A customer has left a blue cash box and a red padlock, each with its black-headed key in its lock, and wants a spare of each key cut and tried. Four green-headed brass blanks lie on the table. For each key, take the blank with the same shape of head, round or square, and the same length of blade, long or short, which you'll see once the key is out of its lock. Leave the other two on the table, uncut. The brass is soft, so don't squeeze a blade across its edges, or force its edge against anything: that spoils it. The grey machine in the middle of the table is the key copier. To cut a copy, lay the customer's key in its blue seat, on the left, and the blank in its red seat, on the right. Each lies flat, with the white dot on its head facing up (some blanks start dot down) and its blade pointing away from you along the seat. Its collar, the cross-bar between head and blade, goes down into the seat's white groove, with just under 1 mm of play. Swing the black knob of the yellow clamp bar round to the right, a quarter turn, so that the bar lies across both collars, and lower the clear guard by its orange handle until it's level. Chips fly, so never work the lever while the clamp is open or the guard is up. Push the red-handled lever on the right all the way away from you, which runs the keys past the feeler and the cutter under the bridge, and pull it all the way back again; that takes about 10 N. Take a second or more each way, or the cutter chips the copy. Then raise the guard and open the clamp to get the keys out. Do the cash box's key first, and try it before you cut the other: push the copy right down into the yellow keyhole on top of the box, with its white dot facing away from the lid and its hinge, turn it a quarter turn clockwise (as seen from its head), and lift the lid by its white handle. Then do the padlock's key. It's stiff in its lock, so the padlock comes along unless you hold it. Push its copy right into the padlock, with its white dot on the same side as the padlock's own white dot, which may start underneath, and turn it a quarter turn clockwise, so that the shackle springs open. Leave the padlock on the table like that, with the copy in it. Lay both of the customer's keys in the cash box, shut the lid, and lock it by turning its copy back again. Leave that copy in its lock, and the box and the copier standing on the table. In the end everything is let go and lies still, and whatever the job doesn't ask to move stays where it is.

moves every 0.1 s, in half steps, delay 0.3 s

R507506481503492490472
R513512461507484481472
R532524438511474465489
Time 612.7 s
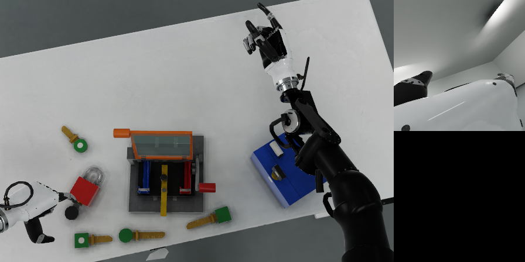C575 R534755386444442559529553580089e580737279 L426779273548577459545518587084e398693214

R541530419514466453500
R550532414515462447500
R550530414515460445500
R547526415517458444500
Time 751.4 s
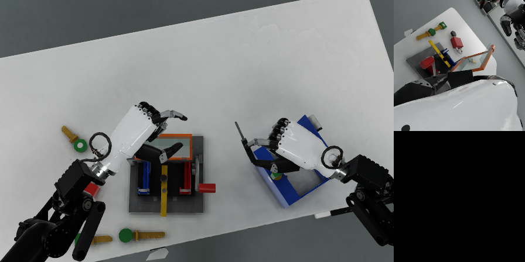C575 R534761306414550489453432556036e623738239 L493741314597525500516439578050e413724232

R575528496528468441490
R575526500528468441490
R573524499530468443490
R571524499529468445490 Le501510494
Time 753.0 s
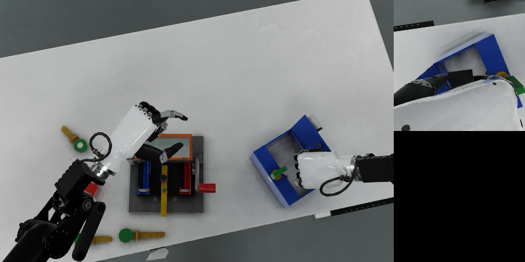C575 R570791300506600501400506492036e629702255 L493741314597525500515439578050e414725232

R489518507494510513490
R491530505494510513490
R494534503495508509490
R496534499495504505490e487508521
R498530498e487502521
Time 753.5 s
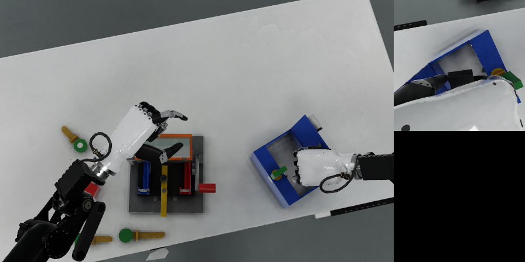C575 R569793301499600499400499497036e629704256 L493741314597525500516439578050e414725232

R498518504
R496514503
R500512498
R501506496
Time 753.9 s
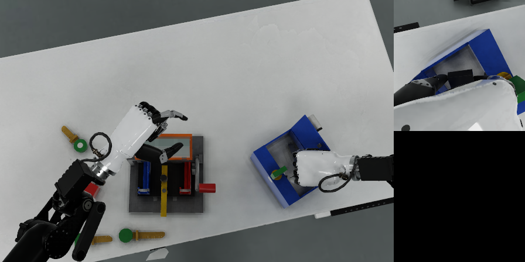C575 R568799301496600497400496500036e627706259 L493741314597525500516439578050e414725232

hold
hold
hold
R500502498500498500516 L500500500498498500529
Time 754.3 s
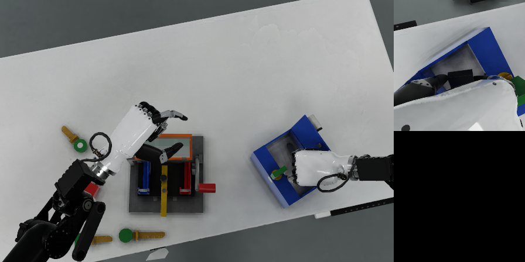C575 R568800301496600497400496500036e626707260 L493741314597525500515439578050e414725232

R500502498500500500516 L500500500498498500529
R500502500500500500513 L500498498500500500515
R502500500500500500505
hold
hold
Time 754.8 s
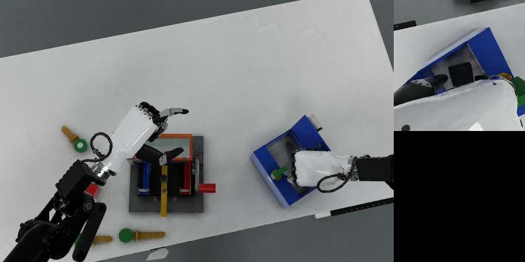C575 R568801301496600497400496499040e626707260 L493741314597525501515440579076e414725232

hold
L484508498493494507500
L470516496484488512500
R500478500 L444528493473480523500
R500456502 L429536491466474530500
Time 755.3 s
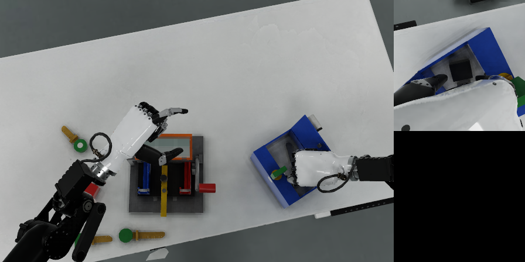C575 R568801301496600497400496499041e626707260 L493741314597526501515441579077e413724231

R488420500494508501500 L411544484461466535500
R476398495488514502500e511442481 L408552480459462537500
R450412483473530507500e503456490 L407560474461460537500
R429434473459546509500 L407564470463458536500
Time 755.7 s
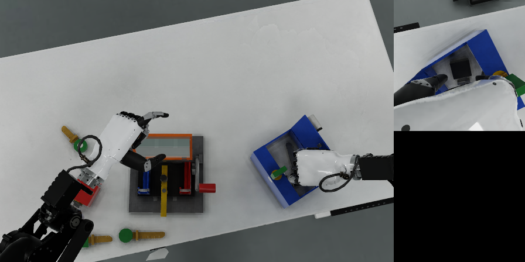C575 R568795300496600495400496501041e627704258 L481748312590543509509462592077e406717225

R422454464453550508500 L412568466466456532500
R426462464453548504500 L416568465466456528500
R430470467453548502500 L422572468466456526500
R432474467452548500500 L425576470466456526500e554366612
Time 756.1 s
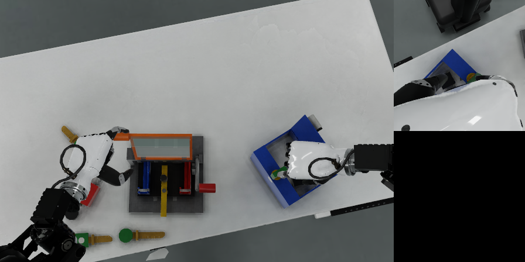C575 R557779296487595473404495529041e628697257 L462762307570569518485490598077e402707221

R438478468450548500500 L414554497472454533500e593360641
R439480470452546500500 L396556507469448540500e617394638
R443484470449544501500 L395564513468450542500e627442625
R444486468447544503500 L425564520471462537500e622496601
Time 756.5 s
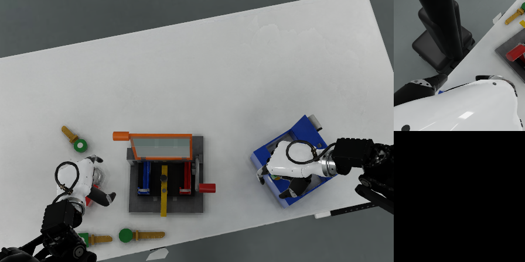C575 R543773289469580448423511563041e626698260 L448782295555582514458513590077e406698230

R445488471445542503500 L472570514479480521500
R445488471445542503500 L493576505484490512500
R447490475445538505500 L503570494489494505500
R449490471442534509500 L515554496
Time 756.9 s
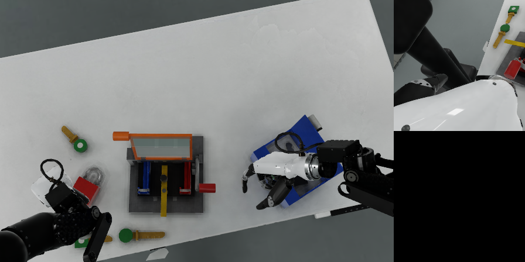C575 R531770283447556436448538576041e623701265 L428796294529595507427518566077e425690251

R451492473438534512500 L513530496e534514515
R451494473436532514500 L506512497e534496515
R453496476438528514500 L512494514
R451494473436526514500 L507496509
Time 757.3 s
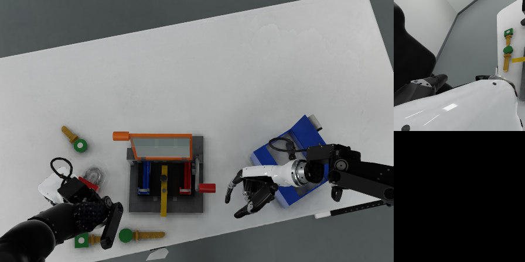C575 R520767279426524437465567566041e619705269 L428808294525597502423519561077e433699256

R453494476433524516500 L501498504
R454494478433520520500 Le525492509
R454494478433518521500e470546512 Le529492510
R454494480435518522500e468550510 L511496509
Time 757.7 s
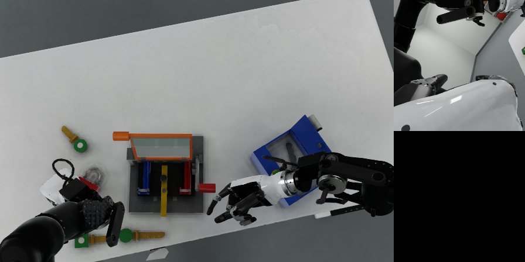C575 R510764274413488452468588536041e616712272 L429809294526597502424519562077e437699257

R456494482435516522500
R458492484434518524500 L494502497
R462496485434518524500 L494502497
R463498487432518525500 Le523494507
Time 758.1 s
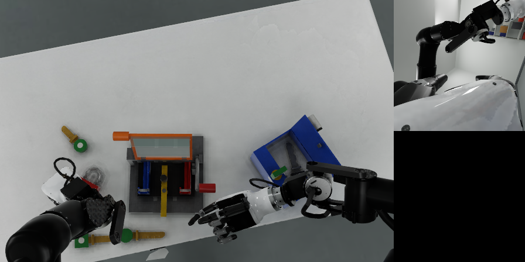C575 R501762272412457480456590497041e610722273 L429809295526597502424519562077e440698258

R465498489440516525500 Le525494507
R469498490447514521500 L509498505
R477496493462510515500
R483496492474506511500e479522493
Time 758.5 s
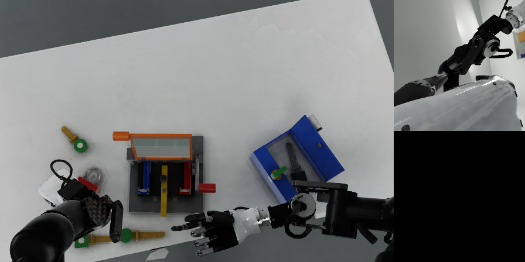C575 R494761271421441517439572466041e605735270 L428809294526597502423519561077e441698259

R490496497487504506500e486508502
R495498495
hold
hold
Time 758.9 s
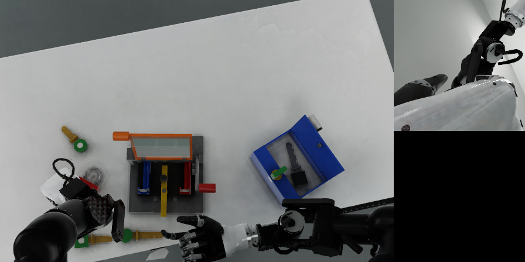C575 R490761270429441537430555454041e601743267 L429809294526597502424519562077e442697259

hold
hold
L502510500
L506518501
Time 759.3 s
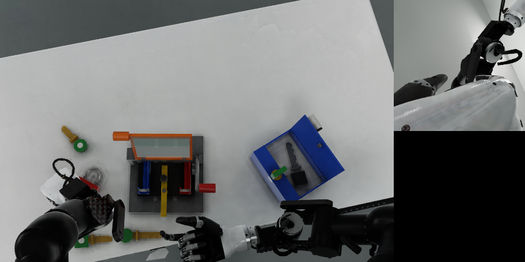C575 R489761269429441538430555454041e600743267 L429809294526597502424519562077e443698259

L506524499
L506524499
L504520499
L504518497
L502510498
